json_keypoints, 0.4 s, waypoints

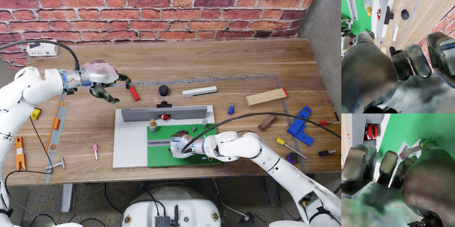R 435 -49 57, 27 -7 -96, -19 -98 2, 28, tips 42 -141 239, 43 -178 240, 32 -140 150, 53 -143 142, 67 -149 120. L 534 167 310, -8 -38 -92, 80 -57 17, 45, tips -9 140 240, -10 197 238, 4 149 142, 22 154 132, 41 162 118. Camera 0 22 1123, 48 -2 -88, -5 -100 0
{"right": {"points": [402.4, -40.1, 172.1, 439.3, -25.1, 56.3, 429.9, -72.3, 57.3], "thumb": [41.8, -141.3, 239.4], "index": [42.9, -178.5, 239.5], "middle": [31.6, -140.3, 150.0], "ring": [53.2, -143.4, 142.3], "little": [67.0, -149.2, 119.7]}, "left": {"points": [544.0, 212.7, 420.2, 560.7, 148.3, 315.1, 508.3, 185.7, 304.2], "thumb": [-9.2, 139.8, 239.9], "index": [-9.7, 197.1, 238.5], "middle": [4.1, 149.1, 142.0], "ring": [22.1, 153.5, 132.5], "little": [40.8, 162.1, 118.0]}}

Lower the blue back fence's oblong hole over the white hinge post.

{"right": {"points": [392.2, -36.9, 207.5, 429.5, -20.7, 91.8, 419.7, -70.5, 92.8]}, "left": {"points": [544.0, 212.6, 420.3, 560.6, 148.4, 315.2, 508.4, 185.7, 304.3], "index": [-9.7, 197.3, 238.5]}}
